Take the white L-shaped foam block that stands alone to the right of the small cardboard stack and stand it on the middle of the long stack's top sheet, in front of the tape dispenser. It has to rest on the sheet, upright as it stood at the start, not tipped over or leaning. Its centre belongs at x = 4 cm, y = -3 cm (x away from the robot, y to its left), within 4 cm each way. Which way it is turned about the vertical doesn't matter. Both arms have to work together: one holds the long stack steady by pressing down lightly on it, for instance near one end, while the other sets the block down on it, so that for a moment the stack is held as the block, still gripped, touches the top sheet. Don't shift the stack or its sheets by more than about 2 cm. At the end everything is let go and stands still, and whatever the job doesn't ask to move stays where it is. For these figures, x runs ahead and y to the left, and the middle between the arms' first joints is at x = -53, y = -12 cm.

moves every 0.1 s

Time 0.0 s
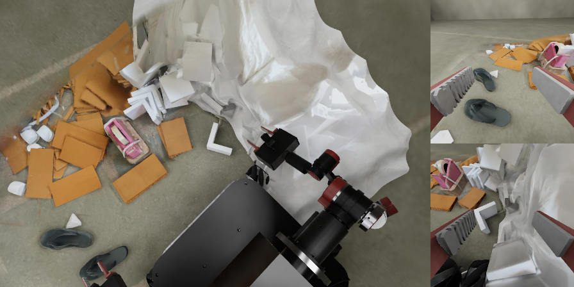C581 R540781303446564554571501570070e635758226 L383780175435540564571501571070e481763076

R495502501500496498500
R491504501501491497500
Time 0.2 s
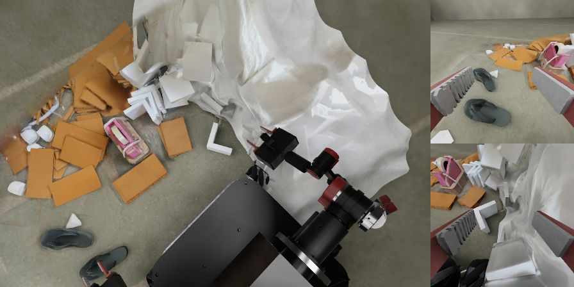C581 R539782303445566552569500573070e636758230 L383780175435540564571501571070e481763076

R485507503502485496500
R481510504502481494500
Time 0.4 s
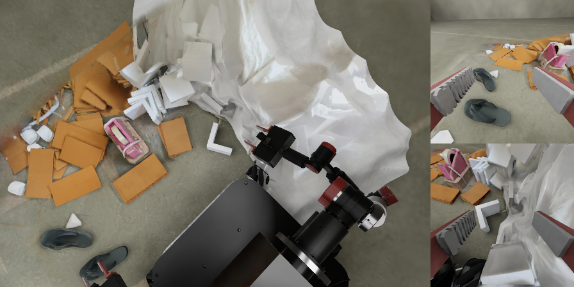C581 R535784304442567546559496581070e637758238 L383780175435540564571501571070e481763076

R478511506502477492500
R476513507502475492500
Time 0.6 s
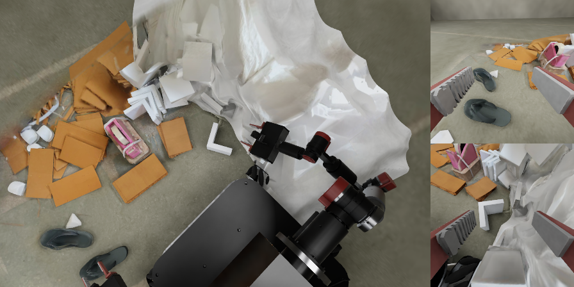C581 R530787306439570536543492590070e636758250 L383780175435540564571501571070e481763076

R477515508502474492500
R478516507502474492500
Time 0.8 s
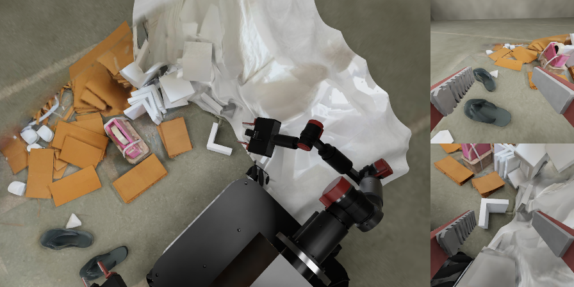C581 R526791308437574525524488596070e633758262 L383780175435540564571501571070e481763076

R478516508502475492500
R478517508502475492500
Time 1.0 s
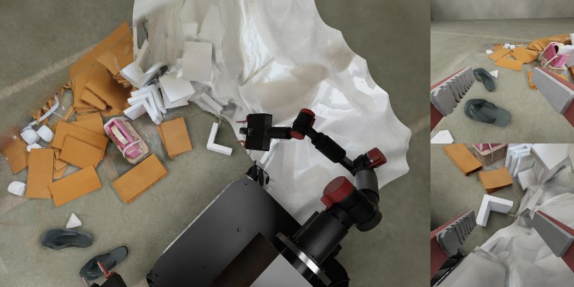C581 R521795310439578514504485599070e628758271 L383780175435540564571501571070e481763076

R479518508502475492500
R480519508502475492500
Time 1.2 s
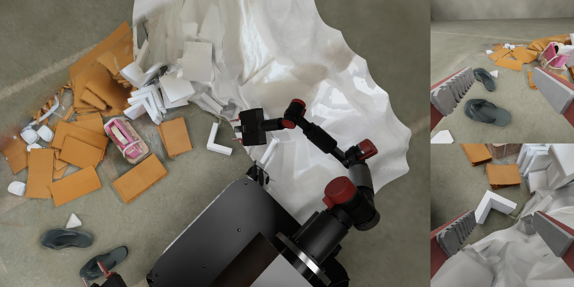C581 R517800312442582505484484597070e621758278 L383780175435540564571501571070e481763076

R480519507502475492500
R480519507502474492500
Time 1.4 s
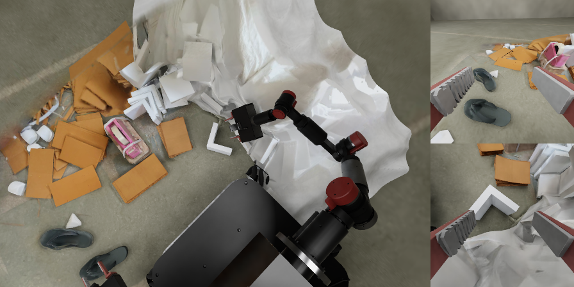C581 R514804314448585495465484592070e612758285 L383780175435540564571501571070e481763076

R481519507502474492500
R482520507502475492500
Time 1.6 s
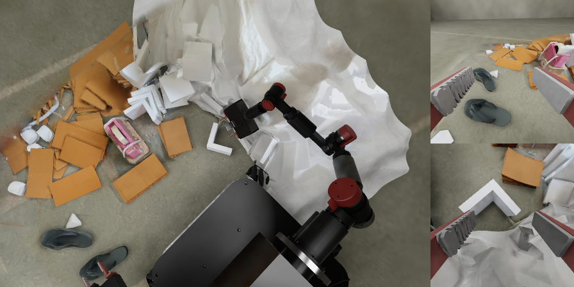C581 R510809316456589487447485583070e602756290 L383780175435540564571501571070e481763076

R482521507501475492500
R482522507501475492500
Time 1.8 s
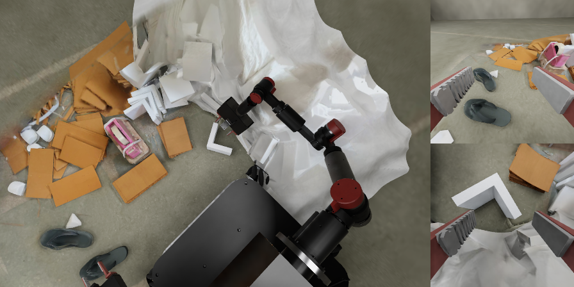C581 R507814318464591481431488571070e592754295 L383780175435540564571501571070e481763076

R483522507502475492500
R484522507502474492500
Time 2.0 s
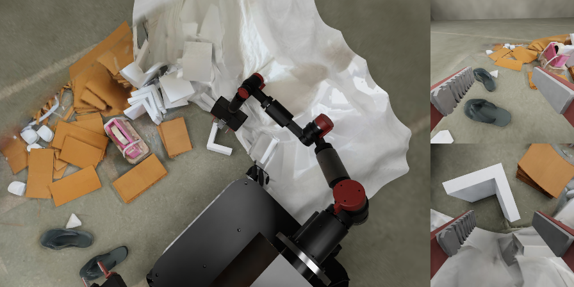C581 R504819320475594476418492556070e581751298 L383780175435540564571501571070e481763076

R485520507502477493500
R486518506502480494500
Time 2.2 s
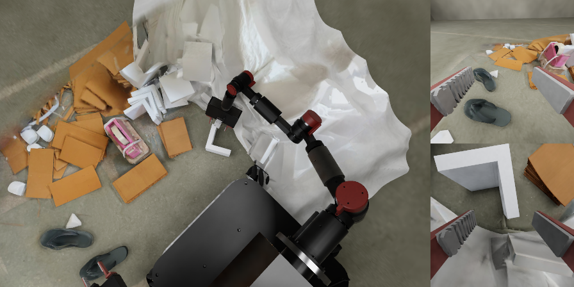C581 R502823322484595474409496542070e570747299 L383780175435540564571501571070e481763076

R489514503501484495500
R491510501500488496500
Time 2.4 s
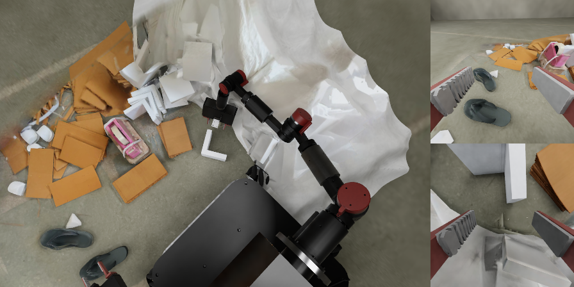C581 R500826323491596473405500532070e562743299 L383780175435540564571501571070e481763076

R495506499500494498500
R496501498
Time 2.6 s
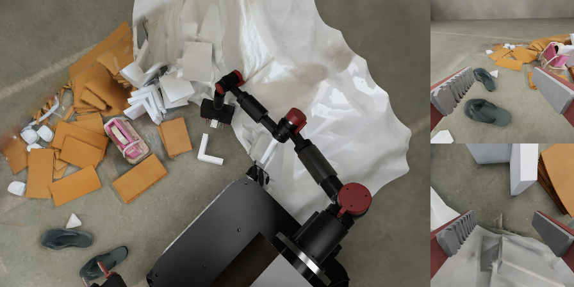C581 R499827323493596473404501529070e558741299 L383780175435540564571501571070e481763076

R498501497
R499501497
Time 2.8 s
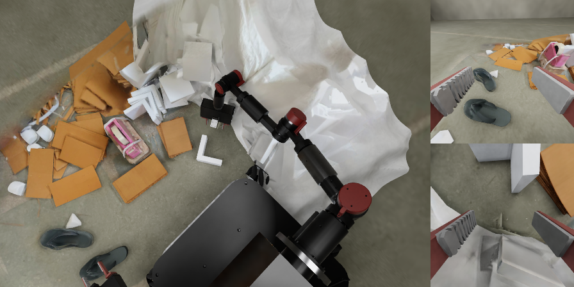C581 R499827323493596473404501529070e558741299 L383780175435540564571501571070e481763076

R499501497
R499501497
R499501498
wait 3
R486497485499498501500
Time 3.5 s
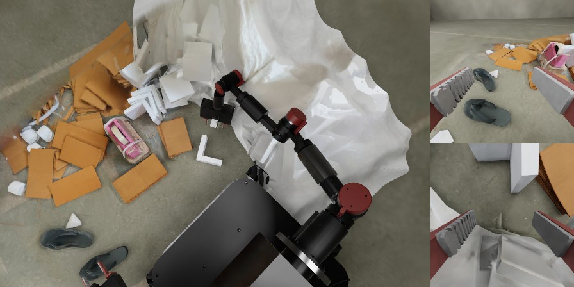C581 R498826322492596473404500528070e557741298 L383780175435540564571501571070e481763076

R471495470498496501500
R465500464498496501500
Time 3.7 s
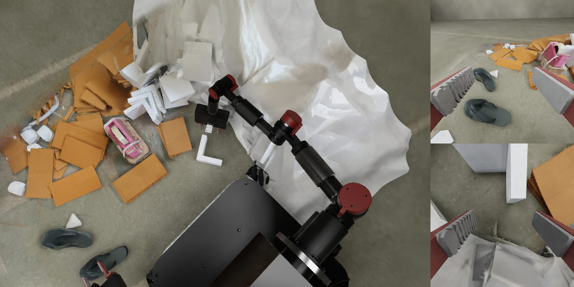C581 R492826315493596472403500525070e553742296 L383780175435540564571501571070e481763076

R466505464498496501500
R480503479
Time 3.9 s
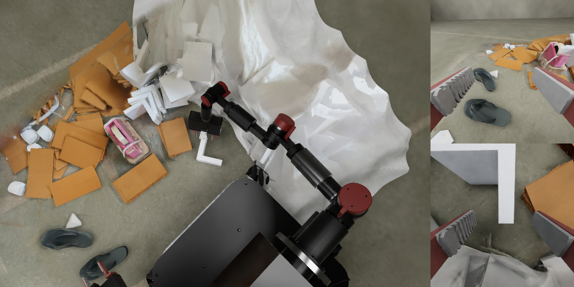C581 R486827308493595470403500523070e549741293 L383780175435540564571501571070e481763076

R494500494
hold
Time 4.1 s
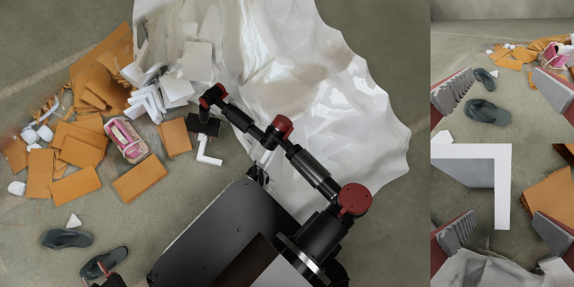C581 R485827307493595470403500522070e547741292 L383780175435540564571501571070e481763076

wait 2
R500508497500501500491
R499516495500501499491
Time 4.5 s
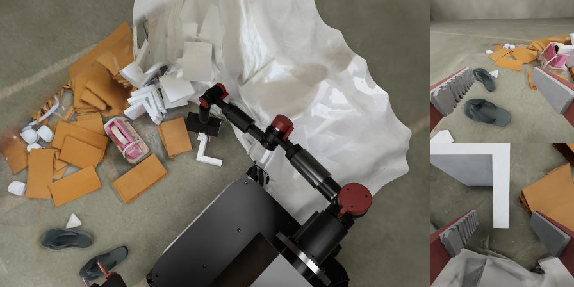C581 R485829308493595470403500524064e547741291 L383780175435540564571501571070e481763076

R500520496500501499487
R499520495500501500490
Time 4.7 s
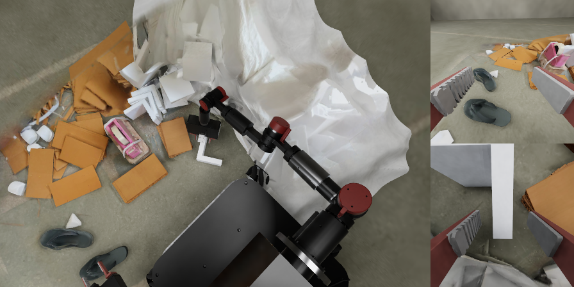C581 R485834306493595470403501524056e545741290 L383780175435540564571501571070e481763076

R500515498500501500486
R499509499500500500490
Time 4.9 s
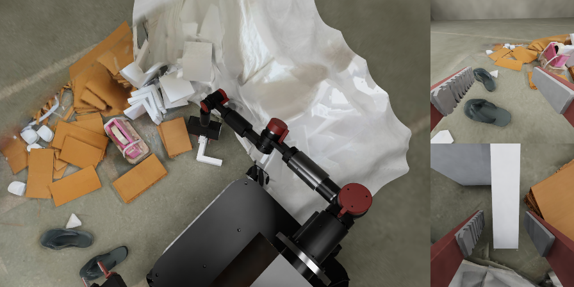C581 R485837306493595470403501525047e543740289 L383780175435540564571501571070e481763076

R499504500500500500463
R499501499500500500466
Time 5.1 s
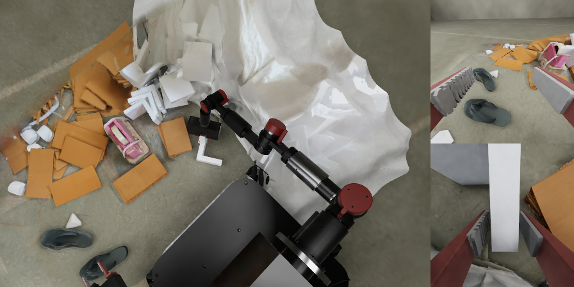C581 R485838306493595470403501525029e542740288 L383780175435540564571501571070e481763076

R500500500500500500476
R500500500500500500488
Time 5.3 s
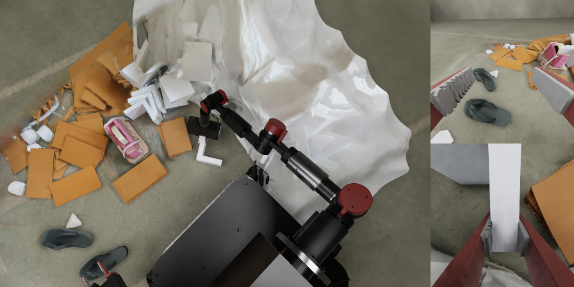C581 R485838306493595470403501525020e542740288 L383780175435540564571501571070e481763076

R500500500500500500492
R500500500500500500493
R500500500500500500493
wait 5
R500498499
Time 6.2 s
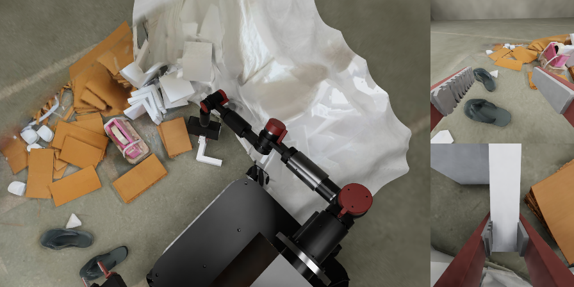C581 R485837306493595470403501524020e542740288 L383780175435540564571501571070e481763076

R500495499
R500492496500506500490
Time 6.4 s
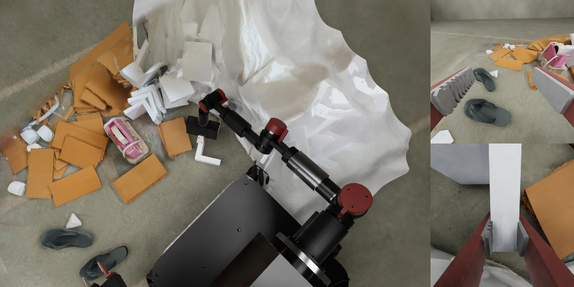C581 R483835306492595471403499524020e543740289 L383780175435540564571501571070e481763076

R501490492500512500490
R503493487500517500490
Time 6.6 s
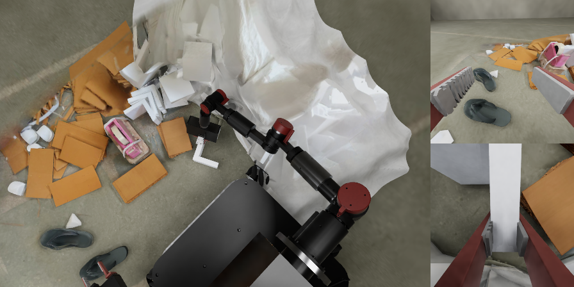C581 R483833304489595472407500537019e551746289 L383780175435540564571501571070e481763076

R503495483500521500490
R504500480500522500504
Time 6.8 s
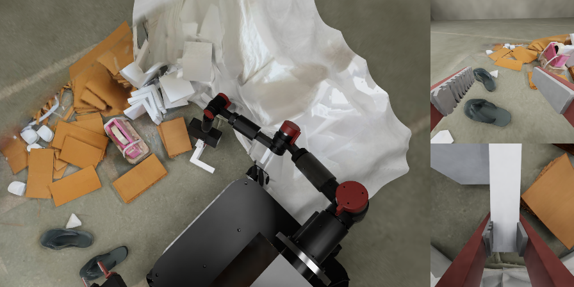C581 R484832300484595474414500552019e558752288 L383780175435540564571501571070e481763076

R503503480500522500500
R503507483499520500490
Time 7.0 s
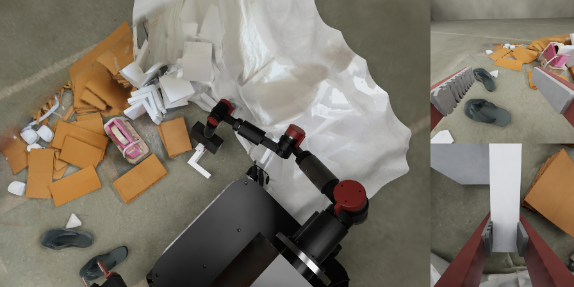C581 R484833295480595477424500565019e563756285 L383780175435540564571501571070e481763076

R502509487500517500490
R502510492500511500490
